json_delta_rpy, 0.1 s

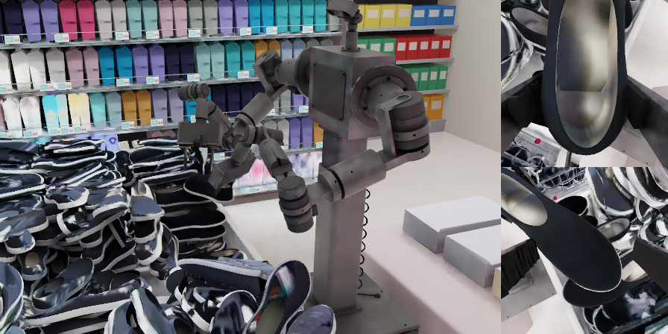R 506 -89 408, 21 43 -88, 89 -45 0, 90. L 452 36 352, 17 -51 -84, -89 -45 10, 57. Camera 943 1675 1068, -32 -88 -34, -94 34 0

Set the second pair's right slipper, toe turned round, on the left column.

{"right": {"position": {"x": -2.0, "y": 1.9, "z": 0.3}, "rotation": {"roll": 0.0, "pitch": 0.1, "yaw": 2.3}}, "left": {"position": {"x": 2.6, "y": -1.9, "z": 0.3}, "rotation": {"roll": -0.1, "pitch": 0.1, "yaw": -1.9}, "grip": 0.17}}
